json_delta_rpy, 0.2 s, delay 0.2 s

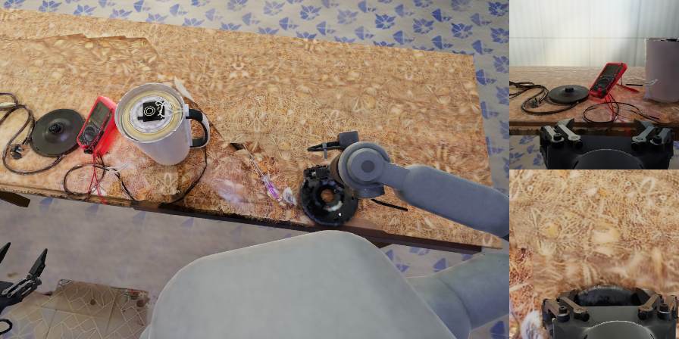R 363 -283 8, 33 -1 -94, -6 -100 -1, 89. L 298 459 114, 89 -35 -28, -36 -93 1, 89. Camera 89 -24 842, 36 -8 -93, -22 -98 0

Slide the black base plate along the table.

{"right": {"position": {"x": -9.8, "y": -3.8, "z": 0.2}, "rotation": {"roll": -0.2, "pitch": -0.4, "yaw": -0.8}}}
